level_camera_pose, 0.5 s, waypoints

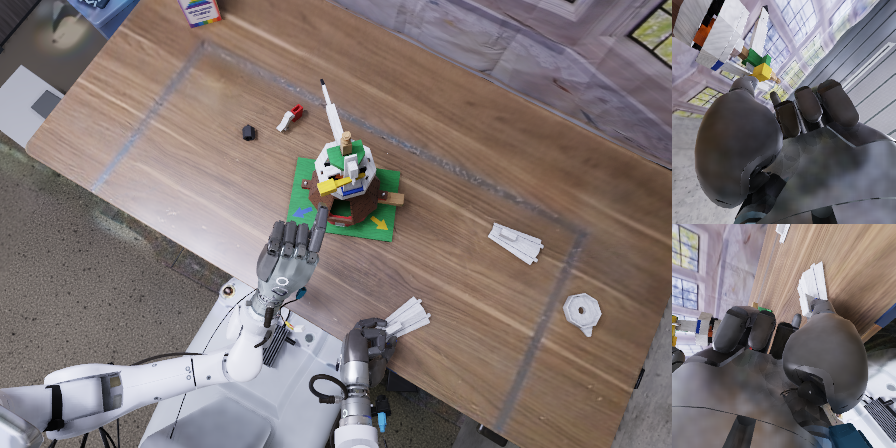R 109 924 -17, 77 45 45, 51 0 -86, 24, tips -36 -149 236, -34 -181 237, -13 -152 139, 9 -147 136, 26 -157 126. L -25 707 190, 33 -1 94, 0 -100 -1, 26, tips -35 141 237, -35 175 237, -12 143 142, 9 141 144, 23 151 131. Camera 956, 0 97 23, 100 0 0
R527731246577545545551500414024t500500500i500500500m500500500r500500500l500500500 L494677297533499594500400499026t500500500i500500500m500500500r500500500l500500500

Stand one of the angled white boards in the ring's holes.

R531733248577546545551500414027t500499500 L494677297533499594500400499029t500501500i500499500
